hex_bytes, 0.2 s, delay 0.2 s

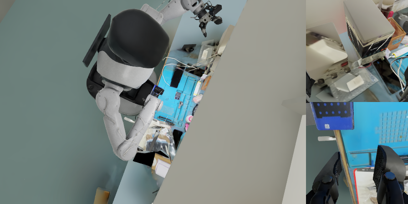R 18 1268 151, 5 99 9, 91 -1 -42, 43. L 390 1016 596, 65 26 -72, -74 -1 -67, 121. Camera 1350, 0 99 13, 100 0 0

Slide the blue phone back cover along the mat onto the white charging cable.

8D178E8348148147E9A4C800800800800800800000
